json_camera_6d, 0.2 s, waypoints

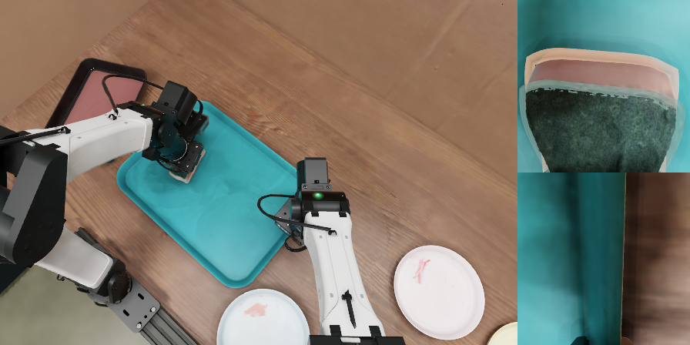R 77 123 749, -12 28 95, 76 65 -10, 11. L -168 -30 796, 8 20 98, 91 38 -15, 28. Camera 761, 0 -36 -93
{"right": {"position": [0.077, 0.123, 0.749], "rotation": [0.644, -0.707, 0.292, 0.756, 0.648, -0.096], "gripper": 0.011}, "left": {"position": [-0.168, -0.030, 0.796], "rotation": [0.397, -0.904, 0.158, 0.915, 0.376, -0.150], "gripper": 0.028}}

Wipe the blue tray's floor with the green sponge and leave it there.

{"right": {"position": [0.078, 0.122, 0.749], "rotation": [0.647, -0.705, 0.291, 0.753, 0.650, -0.102], "gripper": 0.000}, "left": {"position": [-0.114, 0.008, 0.779], "rotation": [0.581, -0.804, 0.130, 0.809, 0.551, -0.207], "gripper": 0.015}}
